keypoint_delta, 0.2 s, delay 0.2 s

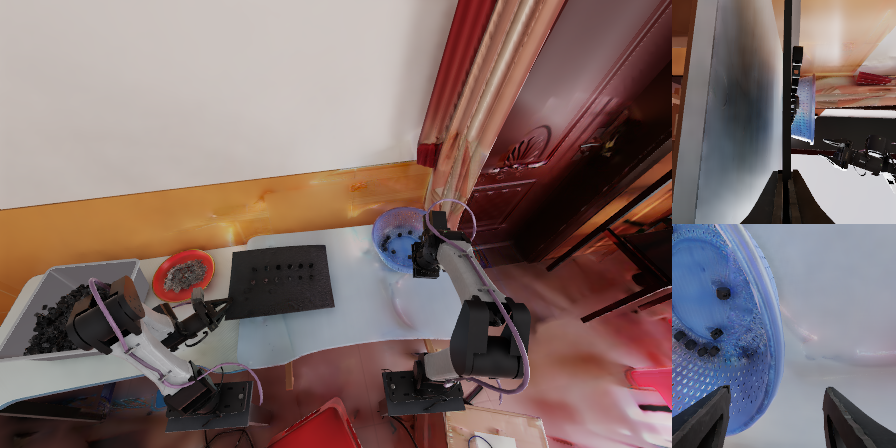R 263 742 418, 1 96 28, -5 28 -96, 50. L -340 827 333, 73 11 67, 9 -99 6, 2. Camera 944, 0 79 62, 100 0 0

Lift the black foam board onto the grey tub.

R500500500500499504499501496 L499500498499499500501490501
